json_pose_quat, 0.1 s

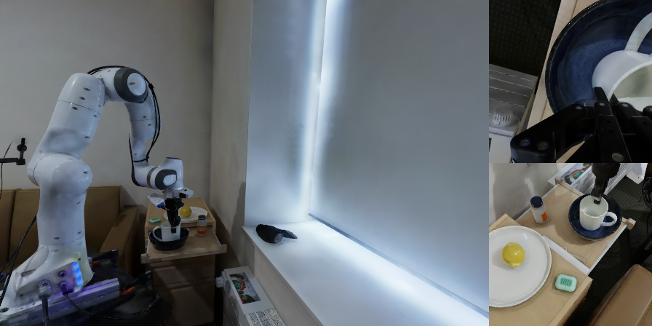R 452 86 98, 2 5 -100, 33 94 6, 6. Camera -225 -830 568, 79 59 -13, 60 -80 2
{"arm": {"position": [0.452, 0.086, 0.098], "rotation": [0.007, 0.166, 0.986, 0.027], "gripper": 0.006}}

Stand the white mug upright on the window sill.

{"arm": {"position": [0.451, 0.088, 0.134], "rotation": [0.004, 0.168, 0.986, 0.025], "gripper": 0.000}}
